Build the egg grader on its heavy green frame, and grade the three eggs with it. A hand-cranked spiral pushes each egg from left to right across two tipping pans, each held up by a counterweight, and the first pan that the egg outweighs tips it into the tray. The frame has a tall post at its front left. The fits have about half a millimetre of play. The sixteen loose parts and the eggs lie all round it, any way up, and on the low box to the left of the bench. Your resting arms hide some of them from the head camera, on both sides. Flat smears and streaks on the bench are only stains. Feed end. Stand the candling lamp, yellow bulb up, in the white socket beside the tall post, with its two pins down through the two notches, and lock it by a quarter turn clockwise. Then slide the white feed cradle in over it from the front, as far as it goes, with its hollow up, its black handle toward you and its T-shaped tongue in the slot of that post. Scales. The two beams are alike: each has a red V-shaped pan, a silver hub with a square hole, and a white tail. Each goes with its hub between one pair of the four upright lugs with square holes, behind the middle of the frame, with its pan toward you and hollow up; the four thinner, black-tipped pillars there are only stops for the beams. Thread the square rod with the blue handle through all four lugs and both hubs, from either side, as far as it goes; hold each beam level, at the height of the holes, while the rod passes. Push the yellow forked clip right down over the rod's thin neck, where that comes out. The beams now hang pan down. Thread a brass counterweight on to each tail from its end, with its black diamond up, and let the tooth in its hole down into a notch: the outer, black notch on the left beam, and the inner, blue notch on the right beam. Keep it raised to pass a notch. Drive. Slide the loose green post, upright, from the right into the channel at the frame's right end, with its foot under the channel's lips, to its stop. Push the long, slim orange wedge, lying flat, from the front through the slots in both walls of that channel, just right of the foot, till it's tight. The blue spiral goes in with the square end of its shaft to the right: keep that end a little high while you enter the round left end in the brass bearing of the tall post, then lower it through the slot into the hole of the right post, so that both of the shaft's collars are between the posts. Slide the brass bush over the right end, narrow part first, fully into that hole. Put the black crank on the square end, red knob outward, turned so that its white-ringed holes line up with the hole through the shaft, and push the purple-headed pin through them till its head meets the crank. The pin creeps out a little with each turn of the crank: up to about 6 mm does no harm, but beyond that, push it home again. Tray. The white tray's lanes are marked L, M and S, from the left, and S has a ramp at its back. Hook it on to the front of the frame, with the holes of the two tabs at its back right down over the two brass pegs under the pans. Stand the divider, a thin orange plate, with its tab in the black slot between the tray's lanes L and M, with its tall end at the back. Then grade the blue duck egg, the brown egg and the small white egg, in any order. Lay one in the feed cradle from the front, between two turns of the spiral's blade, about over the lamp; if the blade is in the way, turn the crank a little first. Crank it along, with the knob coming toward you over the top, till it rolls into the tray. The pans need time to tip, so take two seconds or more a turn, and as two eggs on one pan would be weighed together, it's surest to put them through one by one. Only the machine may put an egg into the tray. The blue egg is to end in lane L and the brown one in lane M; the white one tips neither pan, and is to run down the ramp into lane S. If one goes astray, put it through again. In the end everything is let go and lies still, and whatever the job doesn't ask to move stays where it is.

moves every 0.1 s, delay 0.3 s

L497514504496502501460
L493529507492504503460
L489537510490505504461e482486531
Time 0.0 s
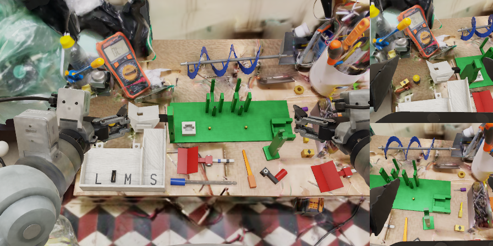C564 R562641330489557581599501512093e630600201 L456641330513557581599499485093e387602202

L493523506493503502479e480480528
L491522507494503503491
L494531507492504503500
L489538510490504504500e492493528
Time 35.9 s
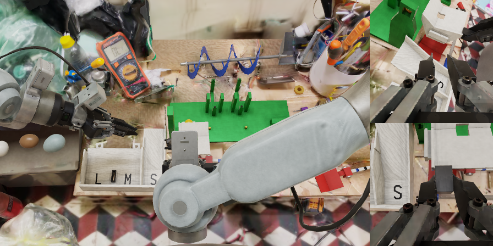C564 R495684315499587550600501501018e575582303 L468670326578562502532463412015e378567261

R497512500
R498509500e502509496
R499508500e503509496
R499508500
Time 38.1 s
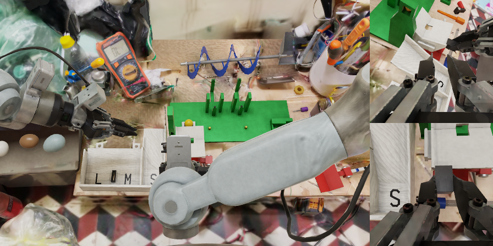C564 R493692318498585553600501501018e572590300 L468670326578562502531463412015e378567261

R500501500506500500490e503518490
R501503497
R500499502
hold
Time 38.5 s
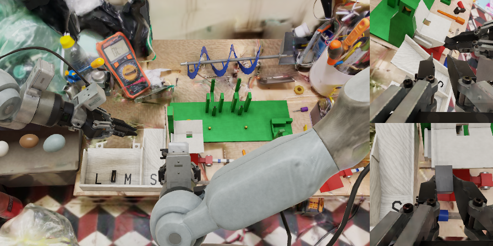C564 R492692318498577564600501502018e569593298 L468670326578562502531463412015e378567261

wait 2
R501499504
R500499507
R500499507e508509493
R500499505e509512491
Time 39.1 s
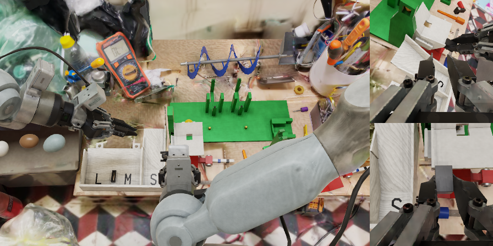C564 R492692318498577564600502501018e570595297 L468670326578562502531463412015e378567261

R500501502
R500500503
R500500503
R500500503e505507494
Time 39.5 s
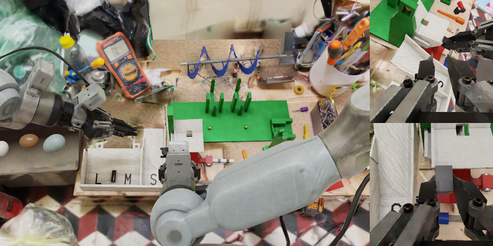C564 R492692321498577564600501501018e572597295 L468670326578562502531463412015e378567261

R500499505e506508494
R500500505
R500500507
R500500508
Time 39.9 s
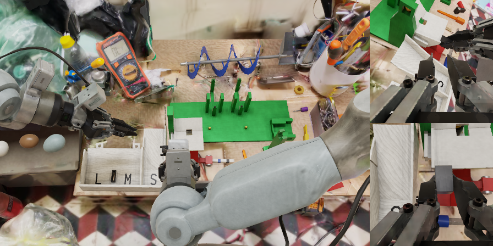C564 R492692322498577564600501501018e573598295 L468670326578562502531463412015e378567261

R500499506
R500499507
R500499508e504505496
R500499508e504506495
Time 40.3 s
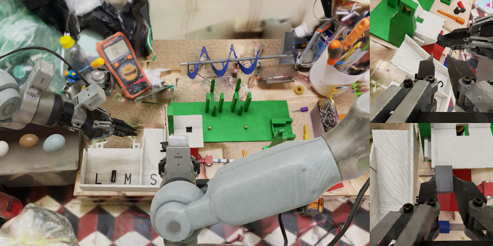C564 R492692324498577564600501501018e574599294 L468670326578562502531463412015e378567261

R500500506
R500500507
R500500507
R500499507
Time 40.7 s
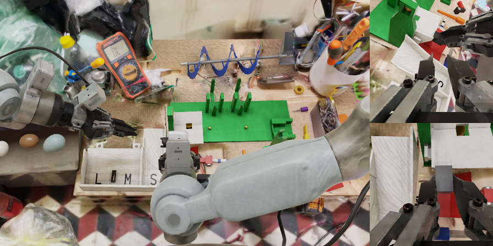C564 R492692327498577564600501501018e576600293 L468670326578562502531463412015e378567261

R500499508
R500499507
R500499507e502504497
R500500508e503505496
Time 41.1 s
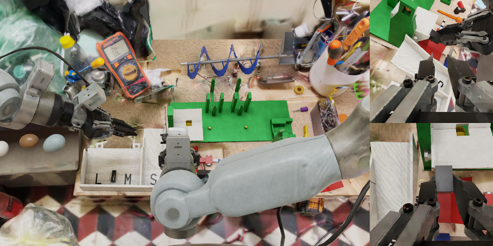C564 R492692329498577564600501501018e576600293 L468670326578562502531463412015e378567261

R500500507
R500499504
R500500500
hold
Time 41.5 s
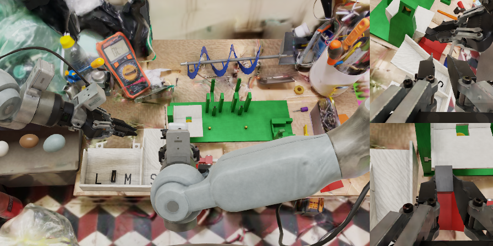C564 R492692331498577564600501501018e577600292 L468670326578562502531463412015e378567261

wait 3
R500500501500500500514
R500500501500500500510
R500500500500500500508
hold
hold
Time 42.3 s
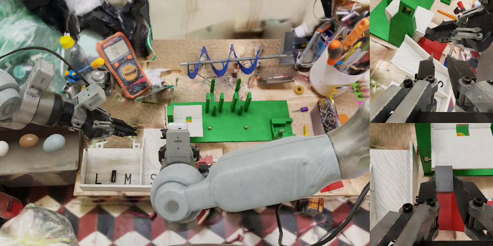C564 R492692331498577564600501501025e577601292 L468670326578562502531463412015e378567261

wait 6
R501489491
R501478482
R498469475497494498500
R498467473495489495500
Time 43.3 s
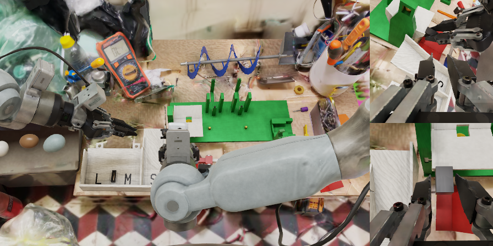C564 R493691330499577564600501501027e577600293 L468670326578562502531463412015e378567261

R510473479495486493500
R520482483494484493500
R532493491494485492500
R535499496494486493500
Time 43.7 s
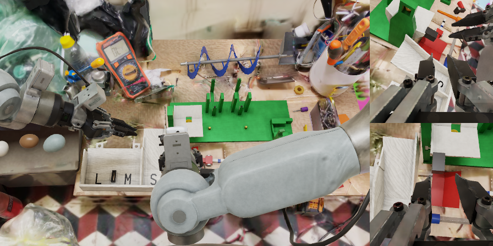C564 R493680320496581559599495514027e582593295 L468670326578562502531463412015e378567261

R529502498496490495500
R530503499496490495500
R532505498495488494500
R535505501496490494500
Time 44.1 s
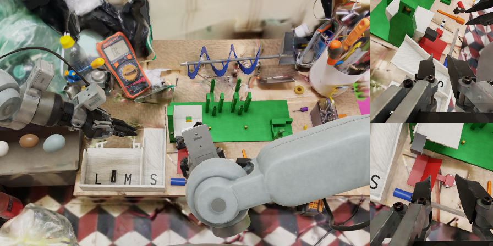C564 R506679318494586551594487532027e594583296 L468670326578562502531463412015e378567261

R534505500496490494500
R535505500496489494500
R534505501496490494500
R535505500496490494500
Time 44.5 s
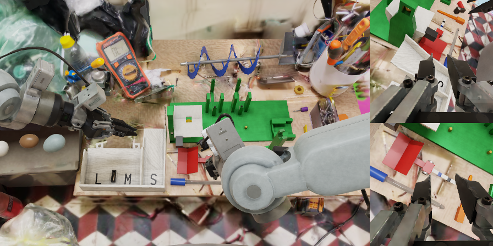C564 R518681316493590544586483548027e605575293 L468670326578562502531463412015e378567261

R536505500495488494500
R535505500496490494500
R535505502496490494500
R537507500495489493500
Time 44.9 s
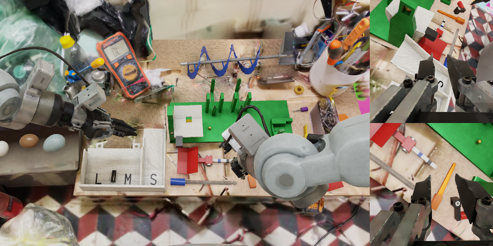C564 R532683316493593536575481563027e613566290 L468670326578563502531463412015e378567261

R537506503496491493500
R535506502496490494500e500470502
R537506501496489494500e497466504
R537504503497490493500
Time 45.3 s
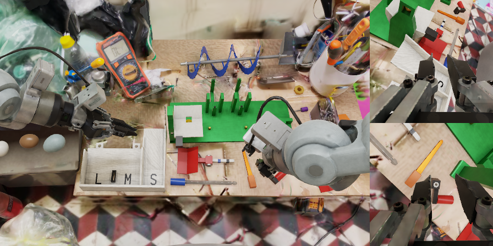C564 R545686316496595530563479575027e619557287 L468670326578563502531463412015e378567261

R537505501496490493500
R538506501495489493500e492474505
R537506502496490493500e486473509
R536504504496490493500
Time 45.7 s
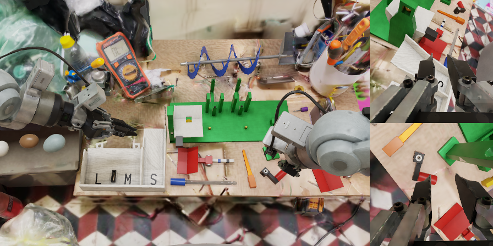C564 R558688315499597524548480585027e618547288 L468670326578563502531463412015e378567261

R538505501495489493500
R536505503496490494500
R535506502496490494500e479482512
R537506502496489493500e475482515
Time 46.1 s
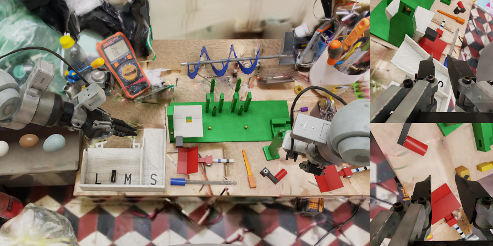C564 R572690315505598517532482593027e614539290 L468670326578563502531463412015e378567261

R535504503497490493500
R535504502496491494500
R536505501495489494500
R526503503498493495500
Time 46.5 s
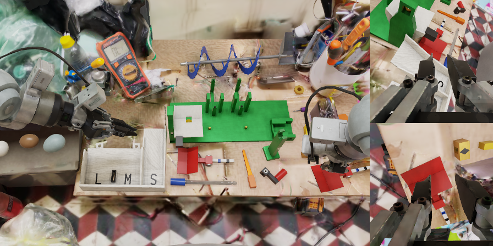C564 R585693315511599512516486598027e608534293 L468670326578563502531463412015e378567261

R524503502498494495500
R526504501496491495500e487499507
R521503501497494496500e490499506
R520503501498495496500
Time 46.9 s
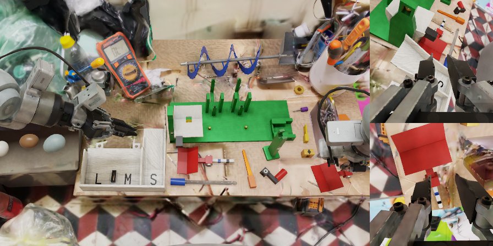C564 R595694315516598509504490599027e605533295 L468670326578563502531463412015e378567261

R519504500498493497500
R518503499498495497500
R515503499498496497500
R512503500498496498500
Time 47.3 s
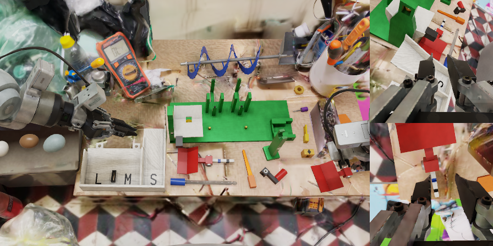C564 R603695315519598507495494600027e602533297 L468670326578563502531463412015e378567261

R512503500498496498500
R510502501499497498500e505504498
R508504500499497498500e505506498
R506505500498498498500
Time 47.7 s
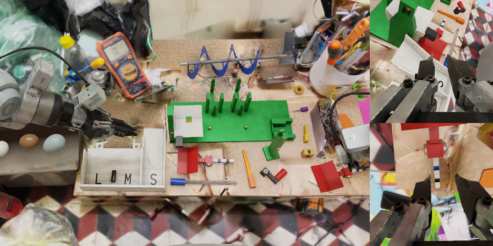C564 R609697315522597506488497599027e601534298 L468670326578563502531463412015e378567261

R506506500498497498500
R505505502499496498500
R504503500
R502501500e503502499
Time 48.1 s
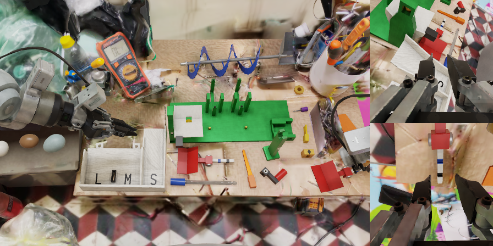C564 R611698315525597505483499599027e601536298 L468670326578563502531463412015e378567261

Re504501498
hold
hold
hold
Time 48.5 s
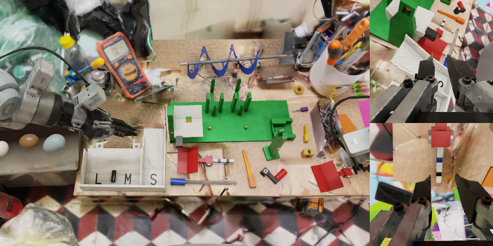C564 R612699315526597505481500598027e601537298 L468670326578563502531463412015e378567261

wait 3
R502509500
R504516500
R503513499
R502511501
R502510502
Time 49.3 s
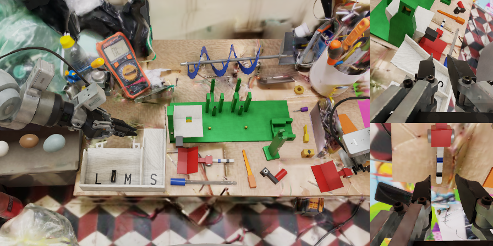C564 R613702314526596504482500598027e601539298 L468670326578563502531463412015e378567261

R502510501
R501507501
R500507501
R500507501
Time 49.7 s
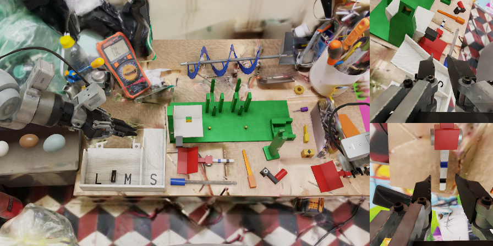C564 R614706314526596504482500598027e601544299 L468670326578563502531463412015e378567261

R501507501e504508498
R501507502e504508498
R501505501
R500502501500500500473
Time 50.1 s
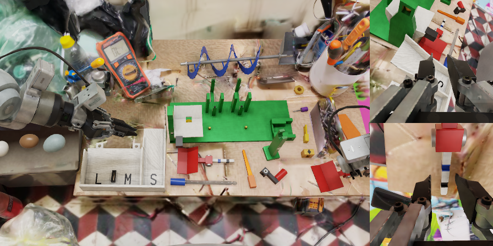C564 R614709315526596505481500598027e601546299 L468670326578563502531463412015e378567261

R499500500500500500473
R499500500500500500482
R499500500500500500493
R499500500500500500493
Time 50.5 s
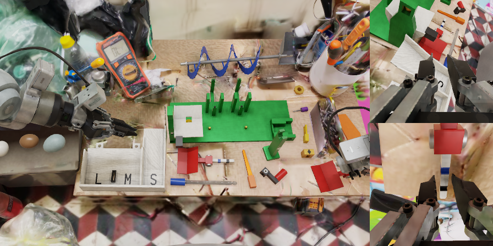C564 R615710315526596505482500598008e602548299 L468670326578563502531463412015e378567261

R499500500500500500493
R497487501500498500493 L507511493503504506514
R494473503 L514521486506509512514
R489466508501494501493 L521519482506511511511
R483468511501491501493 L519515485505509509500
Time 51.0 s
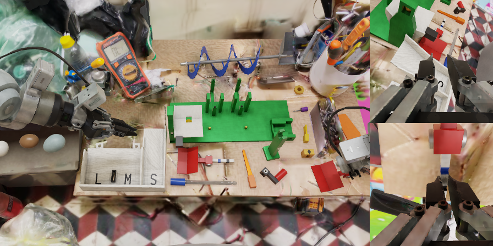C564 R615709315526596505481500598008e602545299 L468673326575566502532466411018e378567262

R481470509500491501493 L514515487504508509500
R480470510501490501493e499472494 L515514487504508508500
R482469510501490501493e501472492 L515513488504507508500
R480469510501491502493 L513514487504507508500
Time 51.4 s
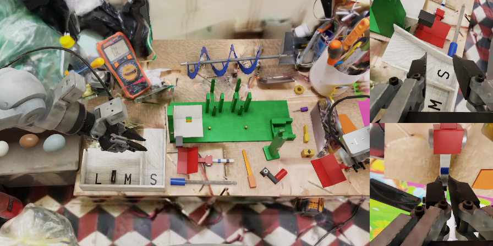C564 R609696319524597508471499596008e601534298 L474681320564577498524478406029e380568266

R486479508501494502493 L510508490503506505500
R487479507500493501493 L509508491503505505500
R485474507500491501493 L509511492504505507500
R480468513501490501493e497473490 L514512488503507507500
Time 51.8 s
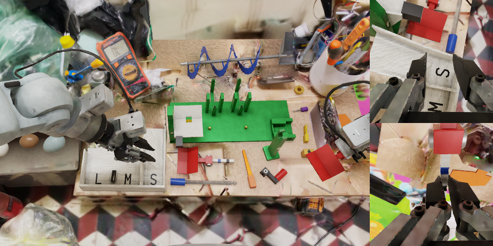C564 R602685323521597513459497591008e599524295 L478686315556583497517485403029e383569270

R488479507501494500493e502483491 L510508491502505504500
R485480507501494501493 L507507494502504504500e505505505
R483475509500492501493 L506509493503504506500
R480468514501490502493 L512509491503505505500
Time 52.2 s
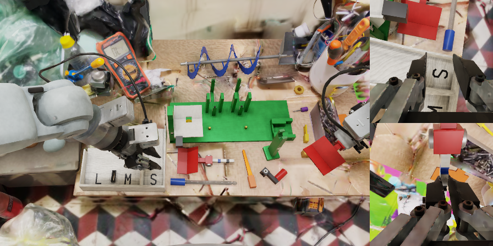C564 R596676326519597516449496586008e597515293 L482690313548588497511491401029e386570274

R486478510501493501493 L509505493502504503500
R484482509501493501493 L506507493502503504500
R477482511501490501493e495488494 L506508493502504505500
R472477517502489501493 L509508490502505504500e513499515
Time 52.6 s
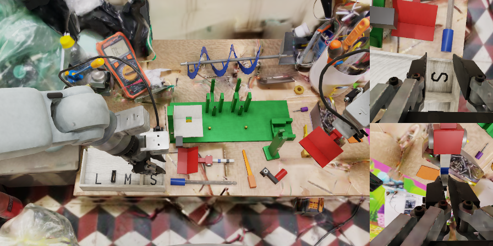C564 R590666330516597518440495580008e595508290 L484694311541591498506495400029e389572277

R481485511501493501493 L505506494501503503500e509495512
R480492512500493501493 L504505495501503503500
R474496515500491501493 L505506496502503503500
R466495522502489502493 L506507494502503504500
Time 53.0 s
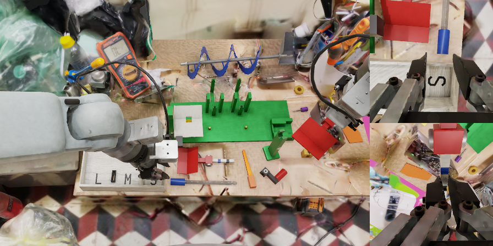C564 R582659335512597522431493572008e592504288 L486697308536593499502498400029e393573281

R478497514501493501493 L504505493501502503500e510495512
R479499513500493501493e500506505 L503501495e508491510
R473500516500491501493e500509506
R466500520501491502493
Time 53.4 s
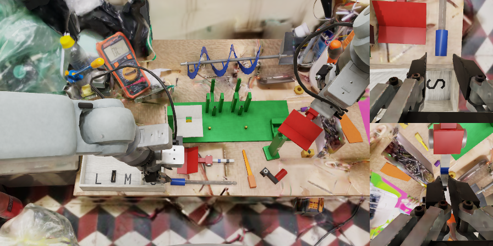C564 R572658341508597524423491563008e588504290 L488699307531595500499501400029e396572284

R477500514501494501493 L502500499
R478500514501493501493 L502499499e505492507
R473502517501491501493e500512508 Le506490509
R466502521501489501493e500516509
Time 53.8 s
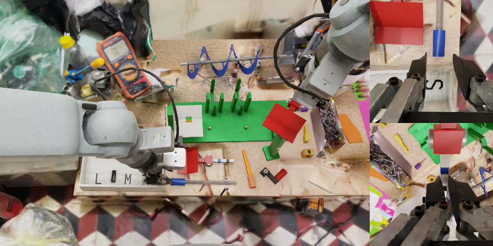C564 R561658347504597525417490554008e587507293 L487699307531595500498501400029e397570286

R477501513501494501493
R479505513501494501493
R475512515501491501493 Le506492507
R469515518501489502493e497525513 Le507490508
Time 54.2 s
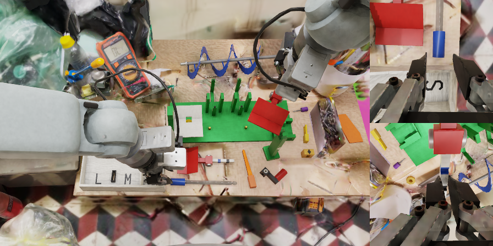C564 R551659353500597526411488544008e585512296 L487699307531595500498501400029e399568289

R481509513500493501493e507521508
R483512512500495501493
R479517515501492501493
R477519512501492501493e496526510 Le505493506
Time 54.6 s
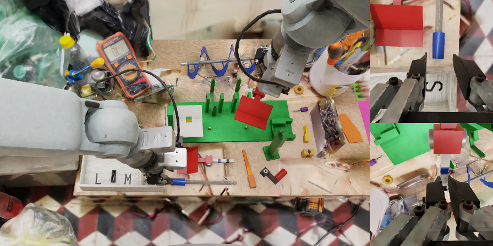C564 R542663358496596526406487533008e582518300 L488699307531595500498501400029e400566290

R478520513501492501493e500530509 Le507491507
R476522514500491502493
R484515510500494501493
R486513510501495501493
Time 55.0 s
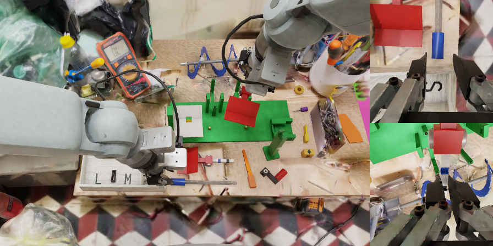C564 R534670363492596527403486522008e580527304 L488699307531595500498501400029e401565291

R483516512501493501493e500527505
R487512507500495501493e506525503 Le506493506
R489510507500497501493 Le507492507
R489510510501496501493
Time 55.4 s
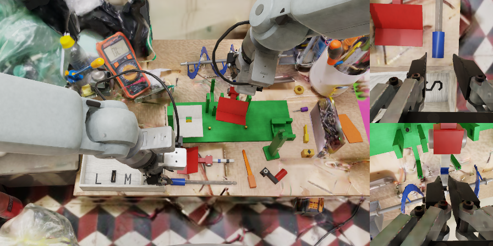C564 R526677368488596527402485511008e578535306 L488699307531595500498501400029e402563292

R489510506500496501493e500518502
R492508505500497500493e504519501
R492507506500498501493
R492507505500497501493 Le506494505
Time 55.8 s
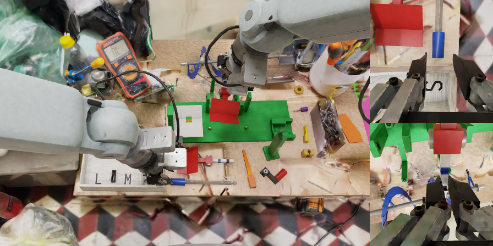C564 R522681370486595526401484505008e578543307 L488699307531595500498501400029e404561294

R494505504 Le507493506
R495504503e505513499
R495504503500498500493e507515499
R495505502
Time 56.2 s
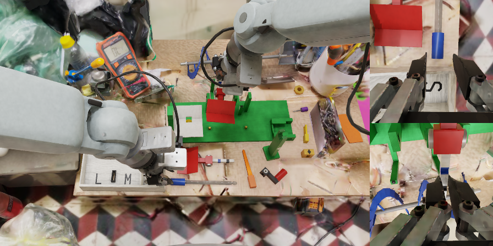C564 R519684372484595526401483503008e578549308 L488699307531595500498501400029e405560294

R496504504500498500493
R496503503
R497502501e504507499 Le505496504
Re506506499 Le505496504
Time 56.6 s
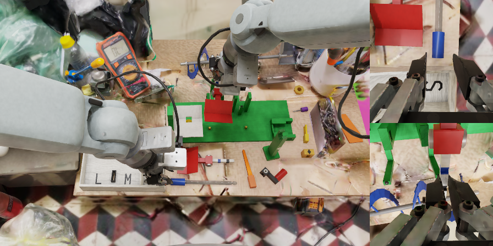C564 R518686373484595526401483500008e579553308 L488699307531595500498501400029e406559295

hold
hold
hold
hold
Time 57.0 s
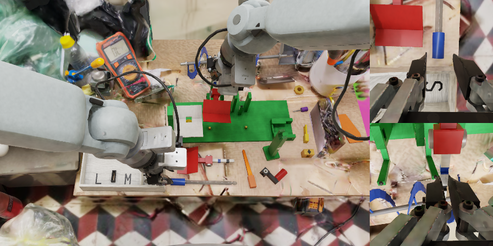C564 R517686373483595526401483499008e579555307 L488699307531595500498501400029e407559296

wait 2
R501502501
R501504501
R500506500501501501493
R500506499e506511498
R501504499e508511497
R501502499
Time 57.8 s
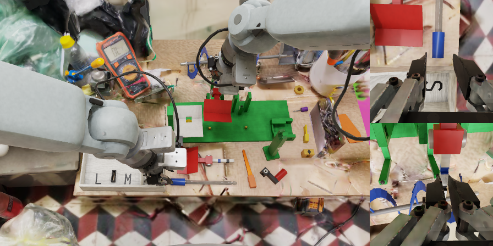C564 R517687374483595527401483500008e579556307 L488699307531595500498501400029e407558296

R502501499500500496493
R501502499500500493493
R501503500500500491493e488508502
R501503501500500491493e488511501
